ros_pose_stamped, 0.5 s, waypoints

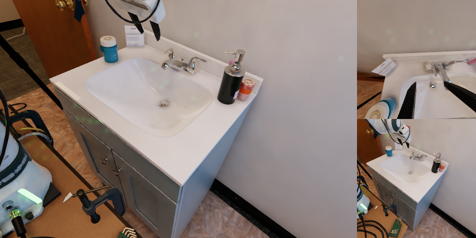R 558 85 141, 43 -2 -90, -4 -100 0, 79. Camera 38 -416 432, 59 38 -71, 60 -79 7
pose: {position: {x: 0.5576, y: 0.0846, z: 0.1406}, orientation: {x: 0.976, y: -0.020, z: 0.218, w: 0.004}}
gripper: {position: 0.0791}

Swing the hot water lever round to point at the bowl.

pose: {position: {x: 0.5554, y: 0.0847, z: 0.1421}, orientation: {x: 0.976, y: -0.019, z: 0.217, w: 0.004}}
gripper: {position: 0.0801}
